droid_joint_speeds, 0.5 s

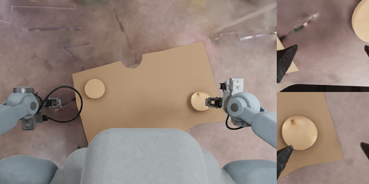R joints -57 24 -25 106 95 -27 41, 289 -318 100, 21 0 -98, -2 -100 0, 100. L joints 38 -22 51 -93 85 -20 26, 296 379 50, 21 -2 -98, 2 100 -1, 100. Camera 71 5 1438, 19 0 -98, 0 -100 0

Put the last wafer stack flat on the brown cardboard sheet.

[0.06, -0.20, -0.09, 0.06, 0.06, 0.06, -0.11, 0.00, 0.06, 0.19, 0.05, 0.16, 0.11, 0.08, -0.38, 0.00]
